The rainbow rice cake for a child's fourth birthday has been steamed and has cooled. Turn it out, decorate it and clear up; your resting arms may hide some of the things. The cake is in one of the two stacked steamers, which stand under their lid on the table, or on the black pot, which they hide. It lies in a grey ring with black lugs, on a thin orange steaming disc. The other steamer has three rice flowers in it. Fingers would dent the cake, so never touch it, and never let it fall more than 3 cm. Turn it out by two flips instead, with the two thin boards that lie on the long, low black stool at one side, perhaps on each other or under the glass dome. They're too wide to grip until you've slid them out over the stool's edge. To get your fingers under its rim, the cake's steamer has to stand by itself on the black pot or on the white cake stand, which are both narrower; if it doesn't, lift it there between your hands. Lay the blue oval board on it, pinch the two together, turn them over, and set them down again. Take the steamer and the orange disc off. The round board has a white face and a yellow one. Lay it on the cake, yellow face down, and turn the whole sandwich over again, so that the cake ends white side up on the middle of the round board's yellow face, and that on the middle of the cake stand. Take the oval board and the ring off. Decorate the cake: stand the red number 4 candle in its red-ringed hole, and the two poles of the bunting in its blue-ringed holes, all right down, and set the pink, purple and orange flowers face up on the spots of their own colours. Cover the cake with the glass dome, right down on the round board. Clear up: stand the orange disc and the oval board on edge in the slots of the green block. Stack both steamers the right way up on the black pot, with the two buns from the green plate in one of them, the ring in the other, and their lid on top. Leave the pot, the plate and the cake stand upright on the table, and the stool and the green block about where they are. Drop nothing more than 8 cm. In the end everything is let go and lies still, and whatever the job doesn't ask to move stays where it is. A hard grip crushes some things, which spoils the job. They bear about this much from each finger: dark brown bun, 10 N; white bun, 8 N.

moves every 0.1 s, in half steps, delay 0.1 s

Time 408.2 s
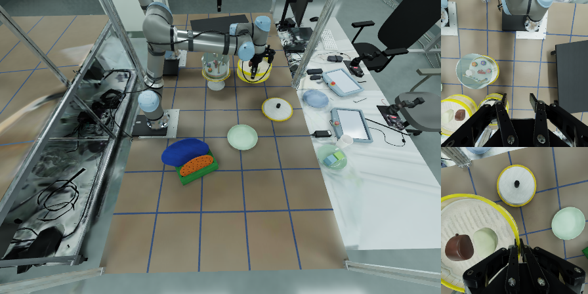C561 R548690486500600500479500402008 L494644595499600500494500600057

R509530746500542500492
R497530732500540500492
R487530706500534500492
R483526672500528502492
R485522628500522502492
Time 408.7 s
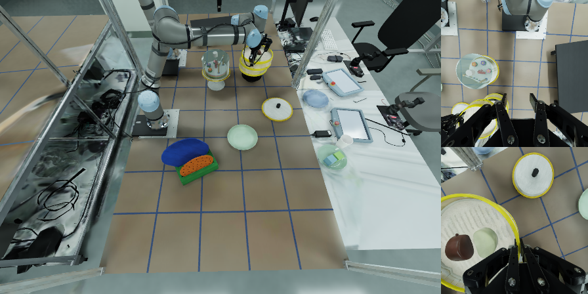C561 R549694522500600500459500409008 L494644595499600500494500600057

R488516582500514500492
R492510548500508500492
R496506526
R498504514
R500504506
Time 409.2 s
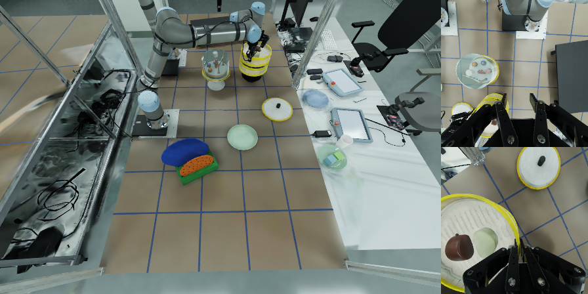C561 R548696534500600500452500412008 L494644595499600500494500600057

R500504504
R500504502
R500504502
R500504502
R500504502
R500504502
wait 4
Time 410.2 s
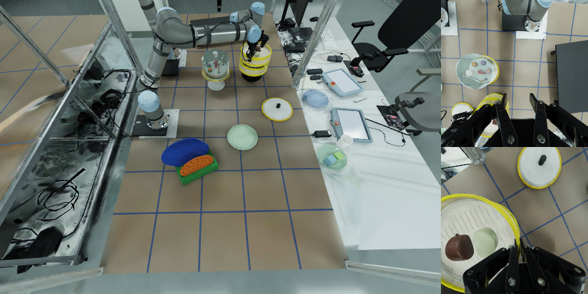C561 R548697535500600500452500412008 L494644595499600500494500600057

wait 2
R500510498502500498492
R500522496504500498492
R500526496506500498492
R500524496
R500520496
R500514496
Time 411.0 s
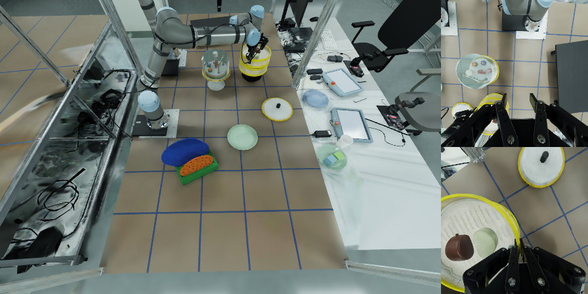C561 R548700535501600501452501412008 L494644595499600500494500600057

R500512498
R500512498500500500525
R498510500500500500525
R498510500500500500525
R498510498500500502525
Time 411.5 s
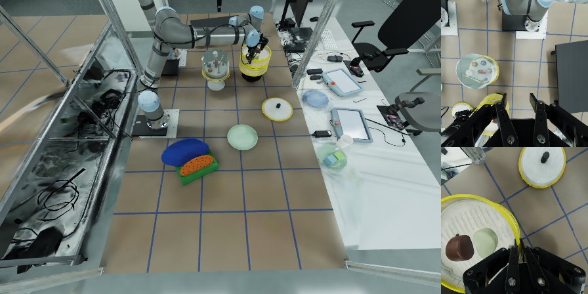C561 R548700535502600502452503412014 L494644595499600500494500600057

R500504500500500500513
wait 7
R500456498
R500410500
R524386470500500500521
R548372442500500500521
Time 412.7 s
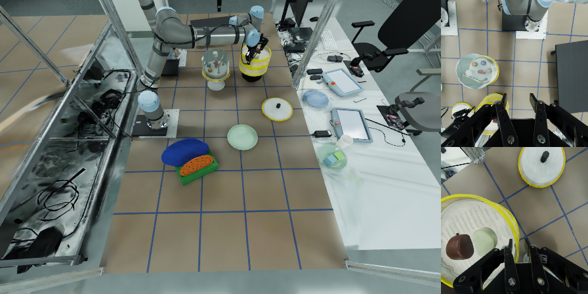C561 R548698535501600502452502412033 L494644595499600500494500600057

R546400444500500500521
R538430454500500500520
R522462472500500500506
R512480484
R506490492
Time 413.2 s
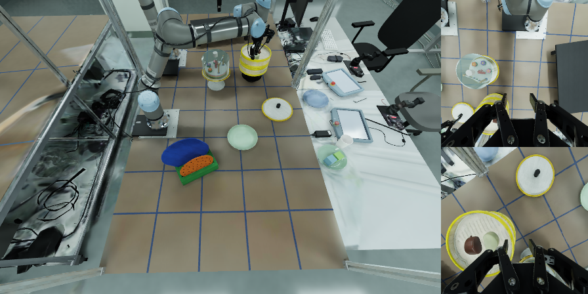C561 R553685528501600502452502412054 L494644595499600500494500600057

R504494496
R502496498
R502496498
R502496498
R502496498
R502496498
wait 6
R506506498500498498500
R524518486502492496500
R552538466502484494500
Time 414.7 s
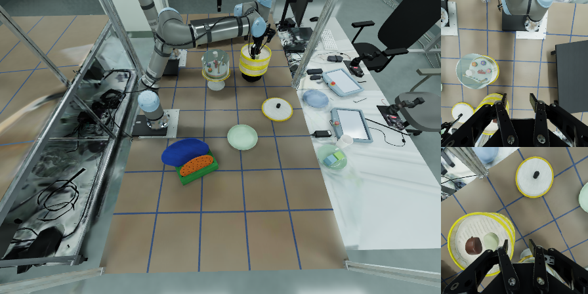C561 R554684527501600502452502412054 L494644595499600500494500600057

R582564440502476492500
R609588413502466488500
R633610387502458484500
R647626363500450480500
R655638341498444478500
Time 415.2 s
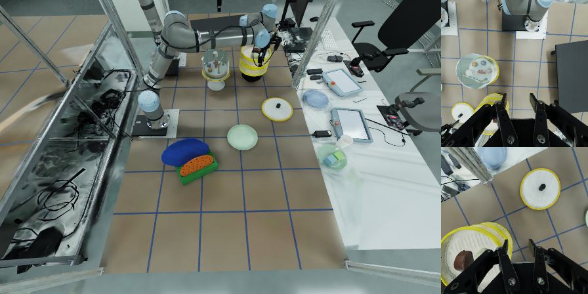C561 R567693517506600504465506407054 L494644595499600500494500600057

R619608373498456482500
R615612361496456482500
R609614353494454482500
R607620339490452480500
R601620333488452480500
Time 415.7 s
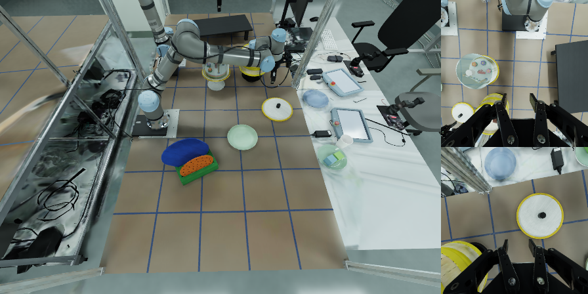C561 R587711496515599505490507401054 L494644595499600500494500600057

R587612341488456482500
R569596364490462486500
R549572396492472490500
R530548432494482494500
R516530460496490496500
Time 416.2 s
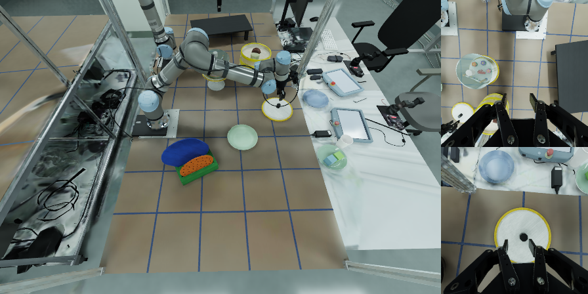C561 R599726474523597504512501401054 L494644595499600500494500600057

R508516480498494498500
R502510490
R500506496
R500504498
R500504500
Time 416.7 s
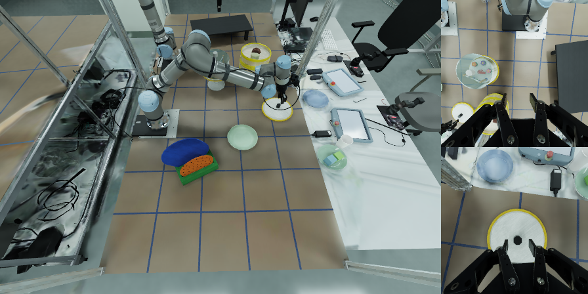C561 R601728471524597504516500401054 L494644595499600500494500600057

R500504500
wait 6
R500512500
R500524500
R498534500
R496544500
R496542500
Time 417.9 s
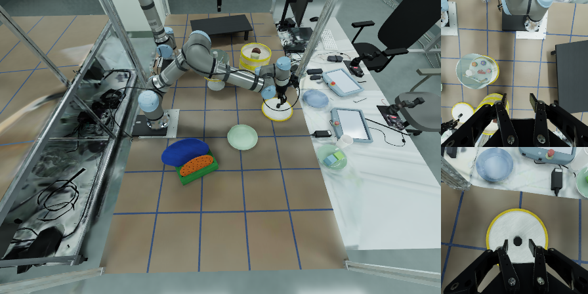C561 R601731471524597504516500401054 L494644595499600500494500600057

R498544500
R498546500
R498548500
R498550500
R498544500
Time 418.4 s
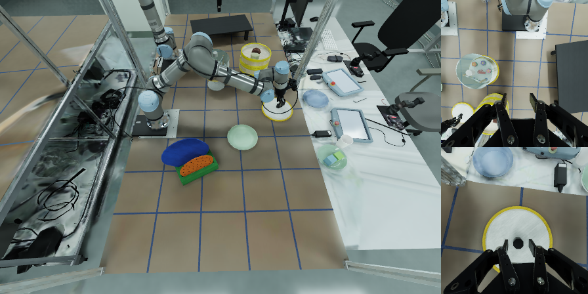C561 R601737471524597504516500401054 L494644595499600500494500600057

R498534500
R498522500
R498514500500500500460
R498508500500500500460
R496504500500500500460
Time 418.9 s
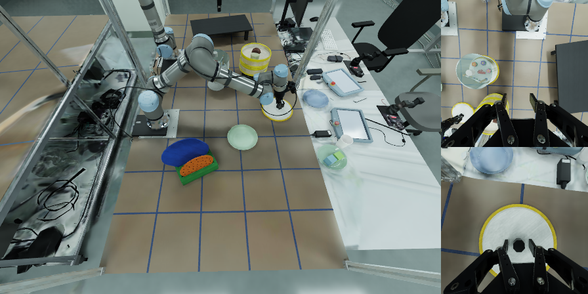C561 R601742471524597504516500401054 L494644595499600500494500600057

R496504500
R496502500500500500462
R498502500500500500474
R498502500500500500474
R498502500500500502474
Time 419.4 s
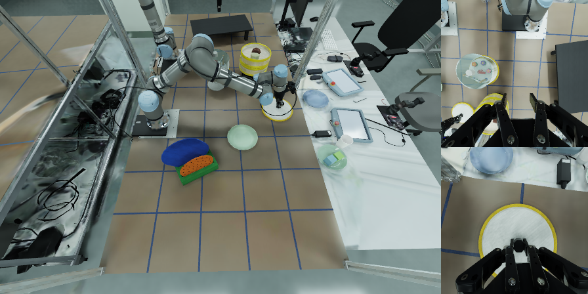C561 R601742471525597504516500401027 L494644595499600500494500600057

hold
hold
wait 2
R498462500
R498422500
R488384526
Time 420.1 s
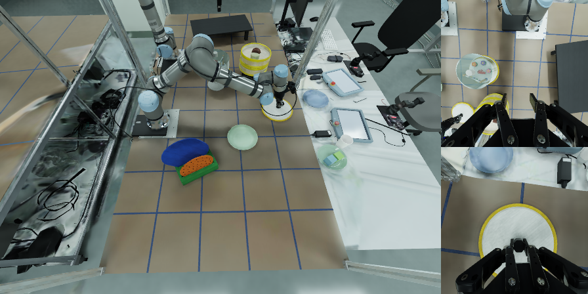C561 R601742471523597504516500401027 L494644595499600500494500600057

R480350550
R468338574
R472372564
R468370572
R466368576
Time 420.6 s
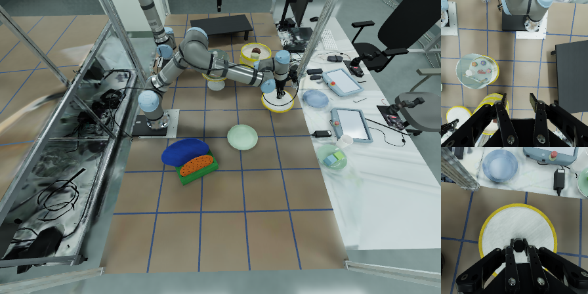C561 R598723478523597504516500401027 L494644595499600500494500600057

R463354586
R470382570
R468374574
R466370578
R463356586
